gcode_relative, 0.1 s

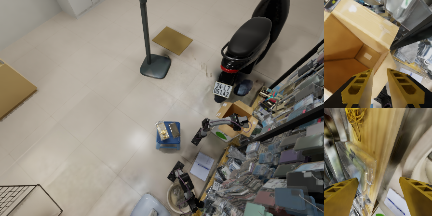R 340 -332 -4, 64 19 -74, -72 -18 -67, 84. L 249 429 305, 41 25 -88, 52 -85 1, 28. Camera -58 -395 1801, -25 34 -91, 80 60 0

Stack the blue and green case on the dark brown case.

T1 G91 G1 X-6.2 Y0.3 Z-0.1 A0.0 B0.0 C0.0 S83.2
T2 G91 G1 X0.0 Y0.0 Z0.0 A0.0 B0.0 C0.0 S28.3
